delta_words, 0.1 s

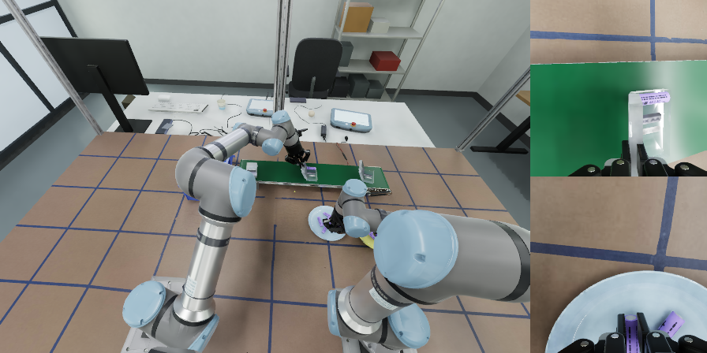R 328 906 468, 0 100 0, -100 0 -7, 13. L 202 803 776, 42 90 -3, 90 -43 -7, 9. Camera 936, 1 75 66, 100 -2 0

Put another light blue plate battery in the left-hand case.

R up 23 away 1 tipaway 0 close 13 L right 0 close 9
